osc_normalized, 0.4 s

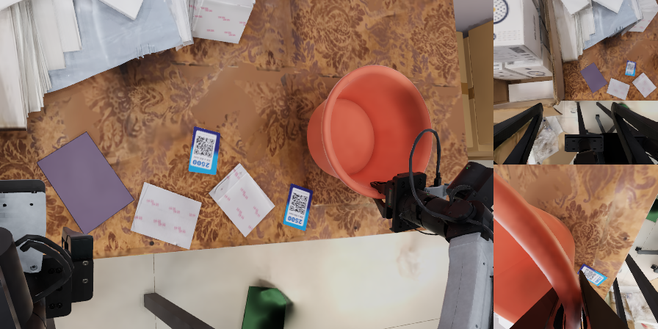R 323 -406 127, 34 1 -94, -93 -12 -34, 17. L 277 216 309, 47 0 -88, 2 -100 1, 98. Camera 299 195 856, 9 -41 -91, -5 -91 41

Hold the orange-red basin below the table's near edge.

[-0.278, -0.102, 0.000, -0.004, 0.002, 0.106, 1.00, 0.000, 0.000, 0.000, 0.000, 0.000, 0.000, -1.00]
